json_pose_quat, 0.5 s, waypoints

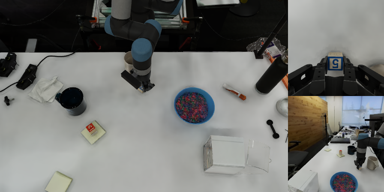R 390 10 29, 1 0 -100, -69 -73 0, 27. Camera 964 19 1060, -45 0 -89, 0 100 0
{"arm": {"position": [0.390, 0.010, 0.029], "rotation": [0.001, -0.929, 0.369, -0.003], "gripper": 0.027}}

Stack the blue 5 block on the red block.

{"arm": {"position": [0.389, 0.010, 0.050], "gripper": 0.000}}
